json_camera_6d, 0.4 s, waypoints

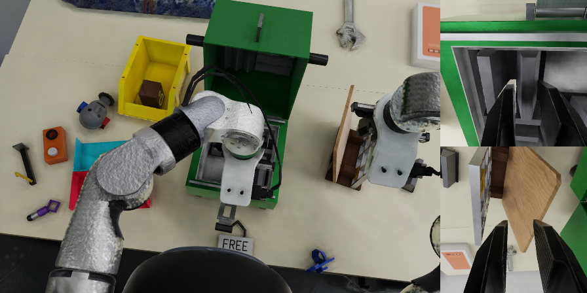R 237 -24 545, 3 16 99, -98 -18 6, 18. L 44 44 637, 9 43 90, -98 -14 17, 15. Camera 683, 0 -40 -92
{"right": {"position": [0.237, -0.024, 0.545], "rotation": [-0.192, 0.969, -0.155, -0.981, -0.185, 0.057], "gripper": 0.018}, "left": {"position": [0.044, 0.044, 0.637], "rotation": [-0.196, 0.894, -0.403, -0.976, -0.140, 0.166], "gripper": 0.015}}

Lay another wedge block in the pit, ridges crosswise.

{"right": {"position": [0.237, -0.025, 0.545], "rotation": [-0.191, 0.969, -0.154, -0.981, -0.184, 0.056], "gripper": 0.017}, "left": {"position": [0.044, 0.051, 0.650], "rotation": [-0.188, 0.894, -0.406, -0.978, -0.133, 0.161], "gripper": 0.000}}
